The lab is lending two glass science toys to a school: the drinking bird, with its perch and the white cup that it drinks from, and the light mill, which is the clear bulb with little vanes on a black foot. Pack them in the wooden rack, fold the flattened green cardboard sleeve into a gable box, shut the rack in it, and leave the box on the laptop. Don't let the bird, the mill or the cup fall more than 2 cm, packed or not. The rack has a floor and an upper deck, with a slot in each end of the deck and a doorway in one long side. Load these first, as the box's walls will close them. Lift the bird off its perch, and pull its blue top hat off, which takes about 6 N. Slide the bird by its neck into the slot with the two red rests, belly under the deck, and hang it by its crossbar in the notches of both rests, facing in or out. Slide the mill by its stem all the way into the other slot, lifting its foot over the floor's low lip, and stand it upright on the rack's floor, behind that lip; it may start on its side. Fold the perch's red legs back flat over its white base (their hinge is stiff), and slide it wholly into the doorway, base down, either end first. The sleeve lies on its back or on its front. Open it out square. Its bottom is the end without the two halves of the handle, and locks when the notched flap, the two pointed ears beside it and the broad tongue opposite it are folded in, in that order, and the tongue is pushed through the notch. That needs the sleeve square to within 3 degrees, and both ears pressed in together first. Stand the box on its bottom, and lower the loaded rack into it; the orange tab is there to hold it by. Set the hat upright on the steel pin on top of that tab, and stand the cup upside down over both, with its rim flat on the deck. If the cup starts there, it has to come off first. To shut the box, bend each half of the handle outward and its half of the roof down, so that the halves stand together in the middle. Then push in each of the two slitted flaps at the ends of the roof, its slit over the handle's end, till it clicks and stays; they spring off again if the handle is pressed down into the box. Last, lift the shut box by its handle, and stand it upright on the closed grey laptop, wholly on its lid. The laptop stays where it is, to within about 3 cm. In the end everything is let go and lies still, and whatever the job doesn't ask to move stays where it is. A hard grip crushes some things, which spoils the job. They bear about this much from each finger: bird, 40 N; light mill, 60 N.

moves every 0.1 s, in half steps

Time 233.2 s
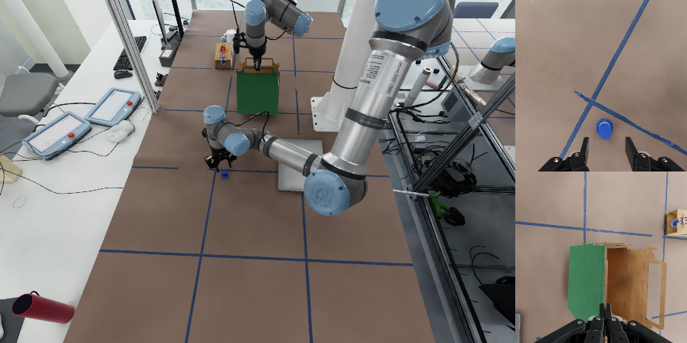C554 R498686532501595532505468595004 L460739425500600500590500543055

R500508460516500499497
R500508460516500499497
R500510457518500499497
R501512456518500499497
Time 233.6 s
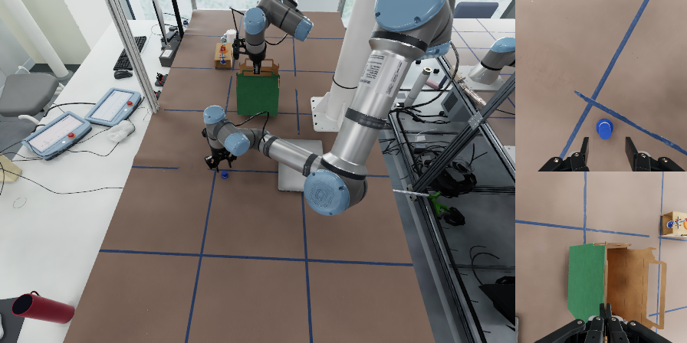C554 R498687527501592539505461592004 L460739425500600500590500543055

R501512456518500499497
R500512457518498499497
R501510463516498499497
R501510466516498499497
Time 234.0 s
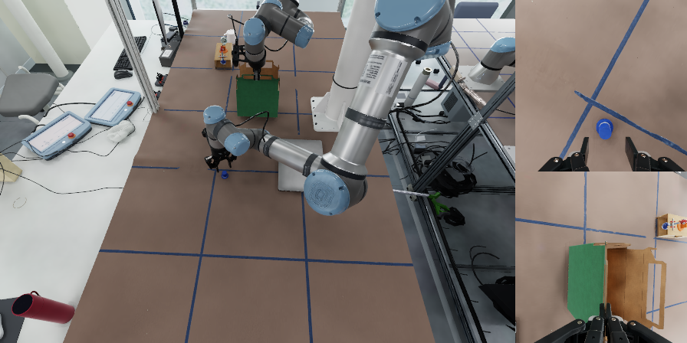C554 R497688523502589545504455589004 L460739425500600500590500543055

R501510468513500500497
R500510470513500500497
R501510473510500500497
R501510476510500500497
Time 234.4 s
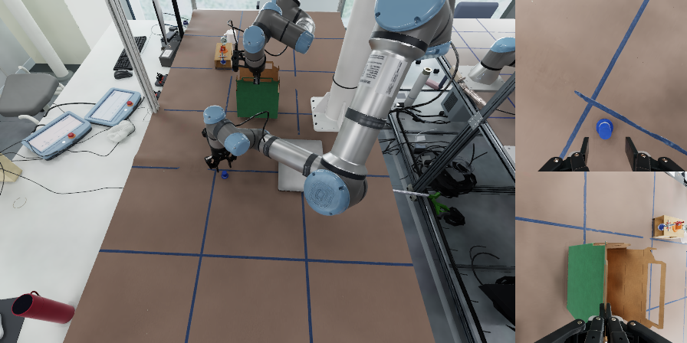C554 R497689520502587550504450586004 L460739425500600500590500543055

R500508477508500499497
R501508478507500500497
R500506480506500499497
R502506481506500499497
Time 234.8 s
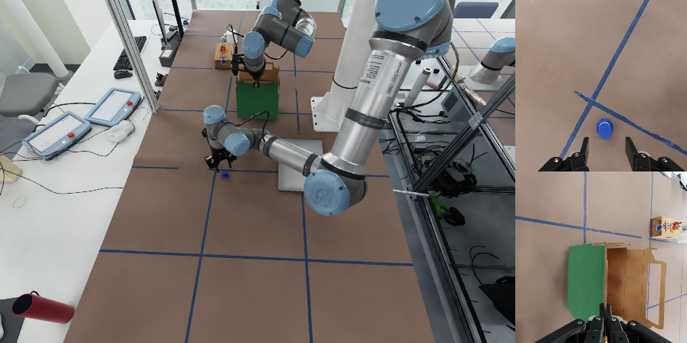C554 R497690517502585553505447585004 L460739425500600500590500543055

R501506483
R501504486506498499497
R501504486
R502504487
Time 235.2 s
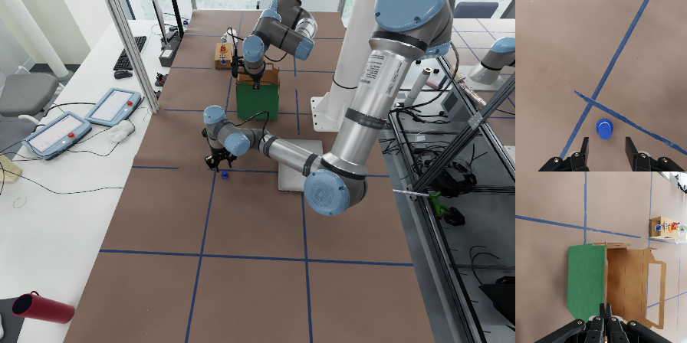C554 R497691516502584555504445583004 L460739425500600500590500543055

R501504488504498501497
R501504488
R501504488
R501502488503500500497
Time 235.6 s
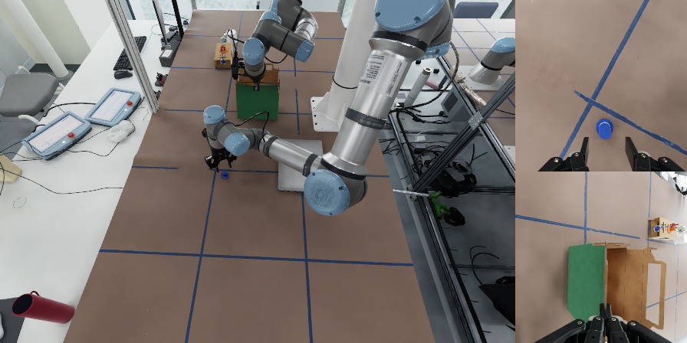C554 R497692515502583556504444583004 L460739425500600500590500543055

R501502488
R501502488503500500497
R501502488
R501502488503500500497
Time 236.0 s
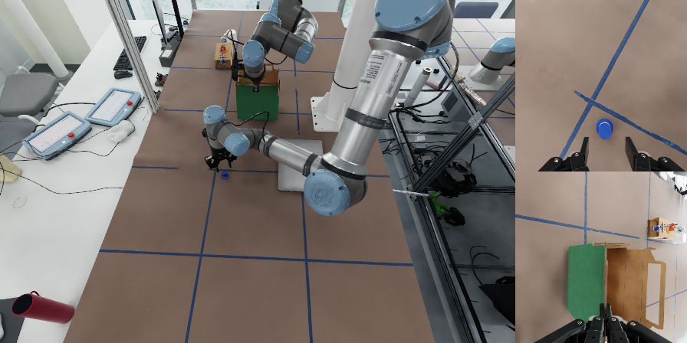C554 R497692514502582557504443582004 L460739425500600500590500543055

R501502488
R503502490
R502502491
R502500494
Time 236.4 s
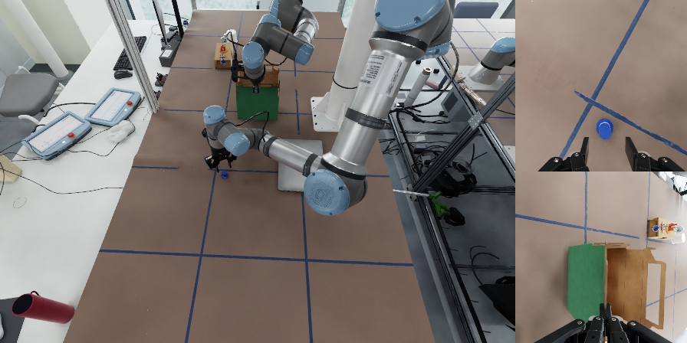C554 R497692513502581558504442581004 L460739425500600500590500543055

R502500494
R501500496
R501500496
R501500496
hold
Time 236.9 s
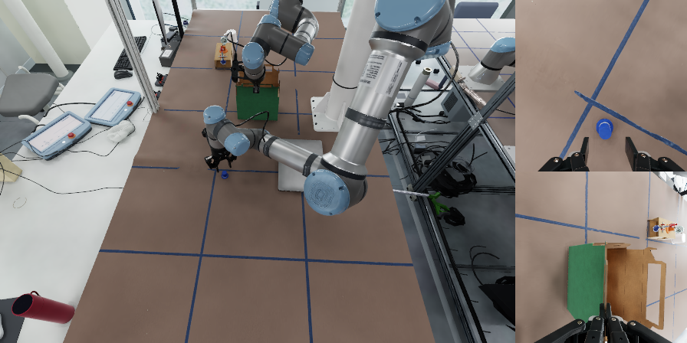C554 R497692513502582558504442581004 L460739425500600500590500543055

hold
hold
hold
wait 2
R502500501503500500527
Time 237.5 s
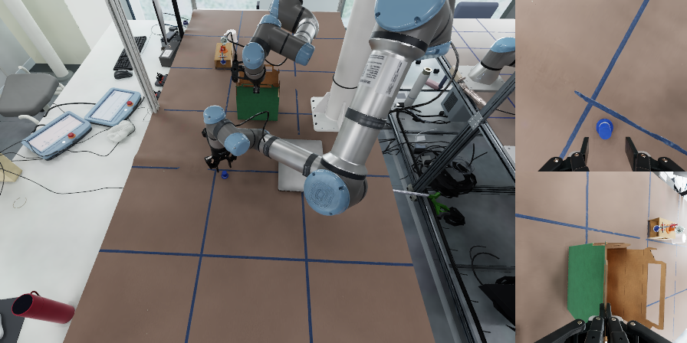C554 R497692513502582558504442582004 L460739425500600500590500543055

R502500501503500500527
R502500501503500500527
R502498501502500501527
R499460484500500500540
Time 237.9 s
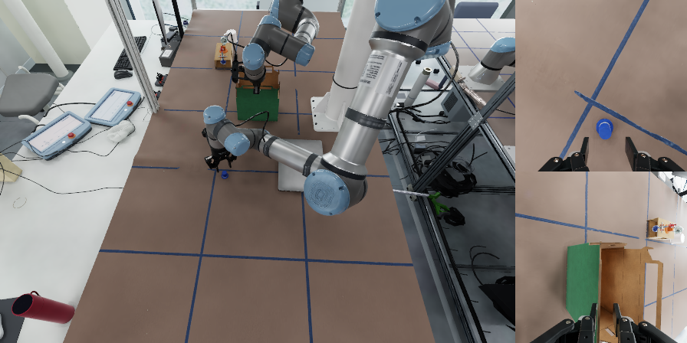C554 R497692513502581559504441581028 L460739425500600500590500543055

R498420466500500500528
R500392500484500501524
R500374540467500500524
R500398550469500501515
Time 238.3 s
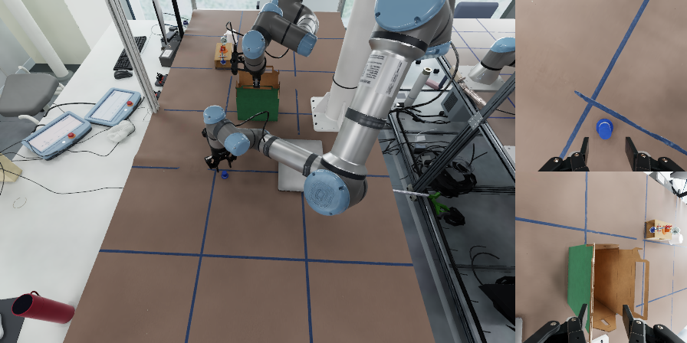C554 R497681512502584554504446584054 L460739425500600500590500543055

R501432548474500501500
R502462534484500501500
R500482520492500501500
R499494512
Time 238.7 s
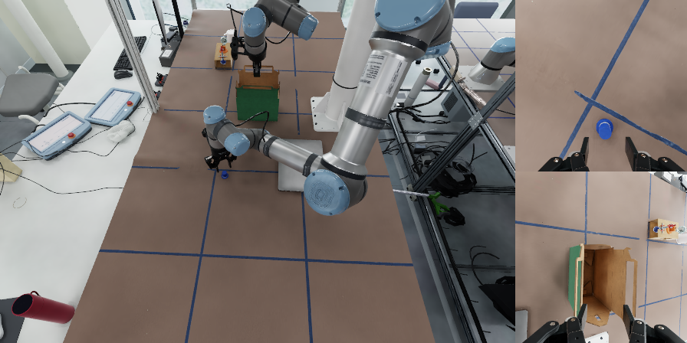C554 R498674516501588547504453588055 L460739425500600500590500543055

R498498509
R498502506
hold
hold
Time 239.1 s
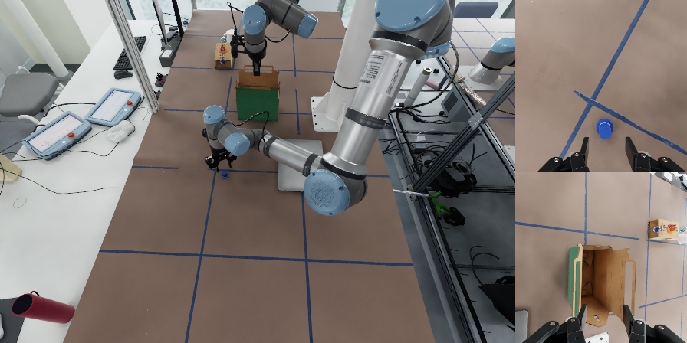C554 R498674517501589546504454588055 L460739425500600500590500543055

hold
hold
hold
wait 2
R501498496
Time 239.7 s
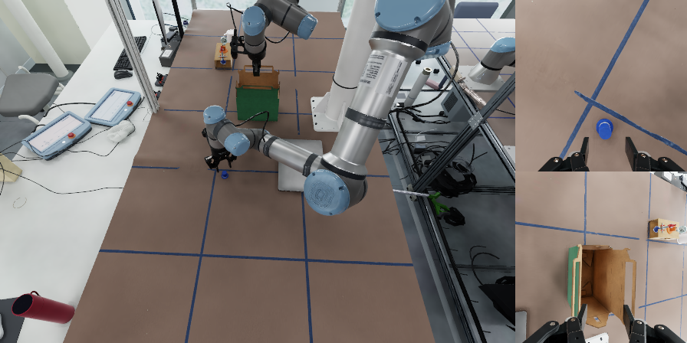C554 R497675517501588547504453588055 L460739425500600500590500543055

R501496496
R502496497
R502496497
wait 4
R497508508496500499500
R490528523486502499500
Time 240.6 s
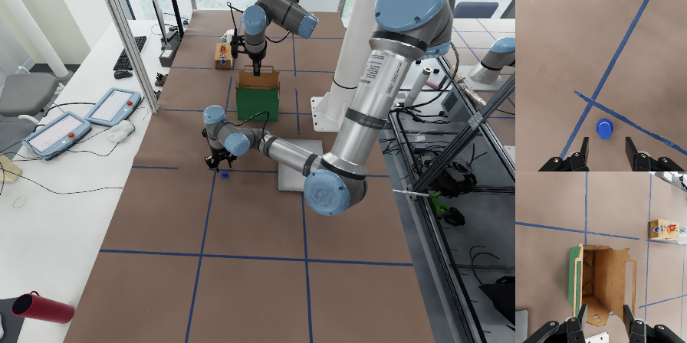C554 R498674517501589546504454588055 L460739425500600500590500543055

R484552548472504501500
R478572579456504502500
R481574604443504502500
R493560625435502503500
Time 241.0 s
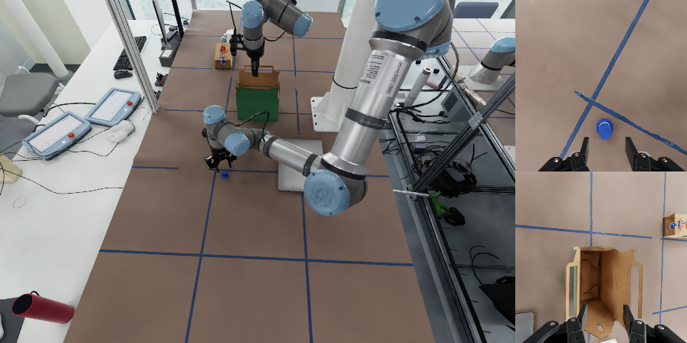C554 R496682524501595531506469595055 L460739425500600500590500543055

R507536633433500502500
R520514629439496501500
R524498604452496501500
R520492573469496501500
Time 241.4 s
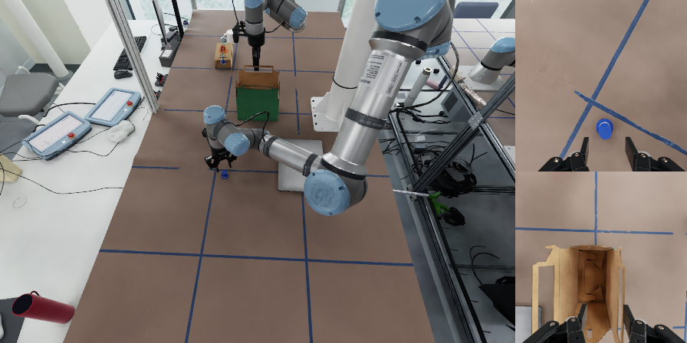C554 R497685538501600506505494600055 L460739425500600500590500543055

R513494545482498501500
R506496525492498501500
R502500514
R500500507
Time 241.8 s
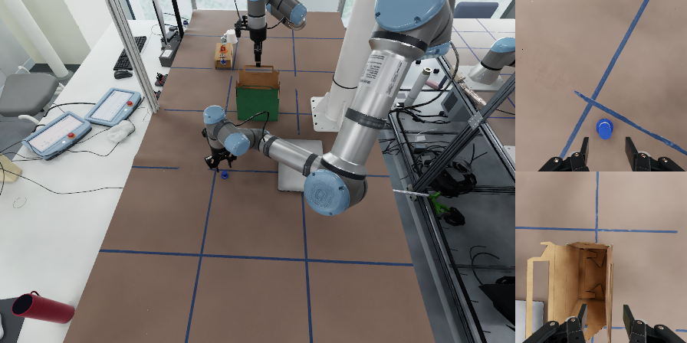C554 R499684542500600501504499600055 L460739425500600500590500543055

R498502506
R499502504
hold
hold
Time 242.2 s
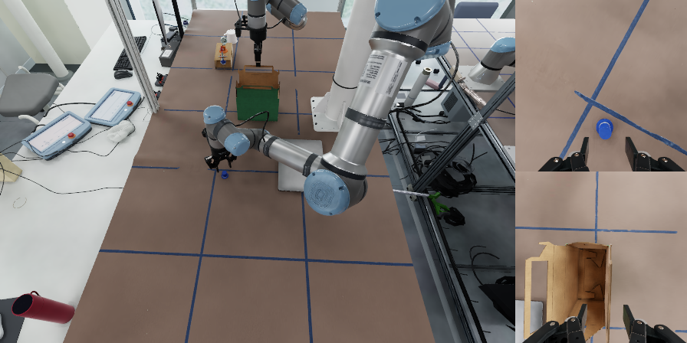C554 R499684543500600500504500600055 L460739425500600500590500543055

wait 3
R500518503497502500500
R500550513494502501500
R504566518493502500500
R505560516493502500500
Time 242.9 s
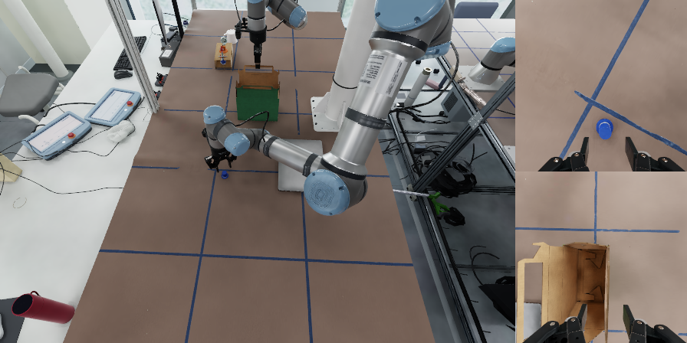C554 R498688544500600499505501600055 L460739425500600500590500543055

R506542512
R505524506
R503512502
R503506500
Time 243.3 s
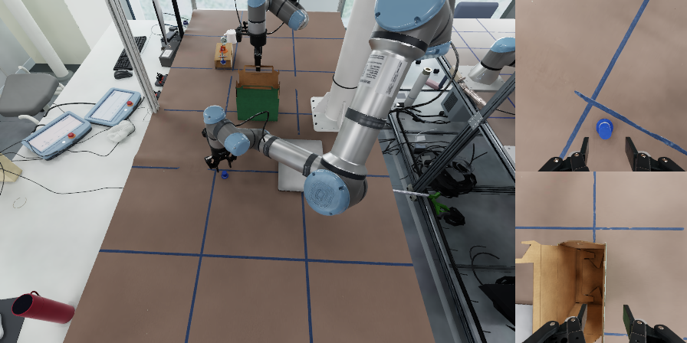C554 R499692545500600497506503600055 L460739425500600500590500543055

R503504500
hold
hold
R501500498500500500460
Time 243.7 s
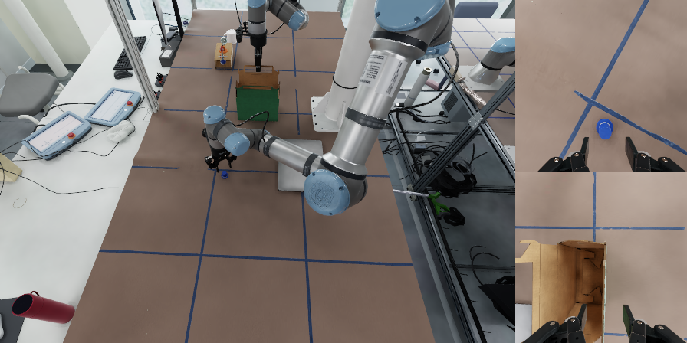C554 R499693545500600497506503600055 L460739425500600500590500543055

R500498500500500500460
R500498500500500500460
hold
R500498500500500500460
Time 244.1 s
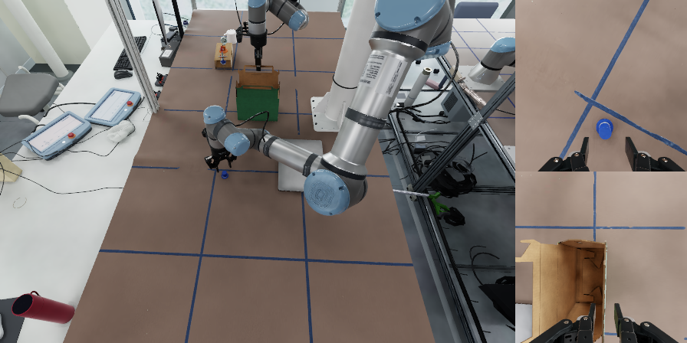C554 R499693545500600497506503600023 L460739425500600500590500543055

R500498500500500500470
R500498500500500500485
R498500499500500500485
R498500499500500500491
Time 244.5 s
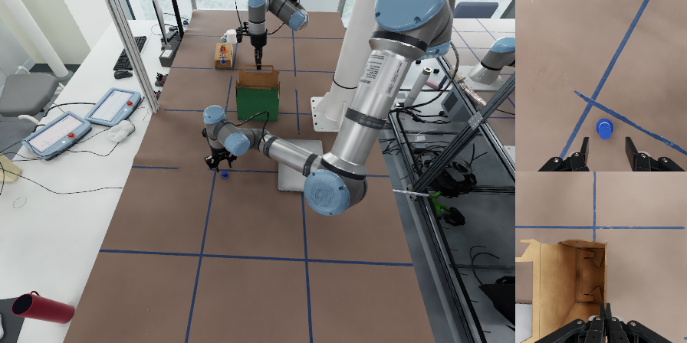C554 R499692545500600497506503600004 L460739425500600500590500543055

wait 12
R500498500
R500498500
hold
R500494500
R500490500
R501492506484500501497
